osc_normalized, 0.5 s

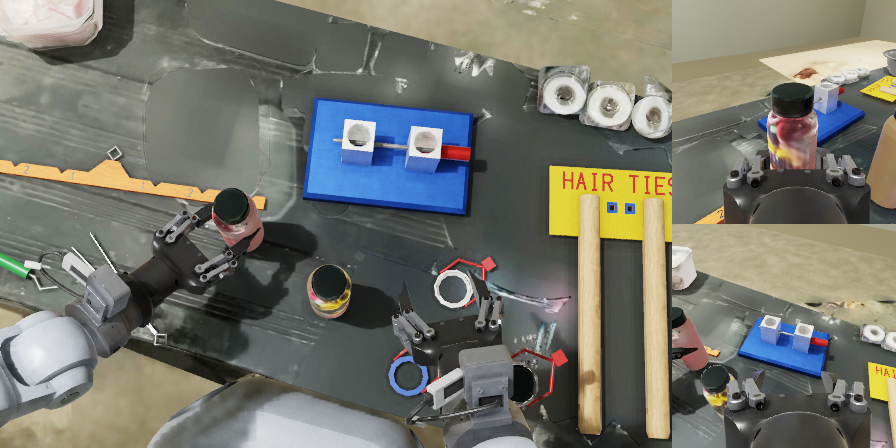R 330 -97 226, 68 27 -68, 41 -91 5, 71. L 365 157 110, 77 -46 -43, -51 -86 1, 51. Camera 165 -23 1134, 21 6 -98, 26 -97 0

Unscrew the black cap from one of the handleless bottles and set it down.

[0.023, 0.435, -0.044, -0.052, 0.100, 0.267, -0.45, -0.181, -0.063, -0.143, 0.000, -0.014, -0.014, 0.75]
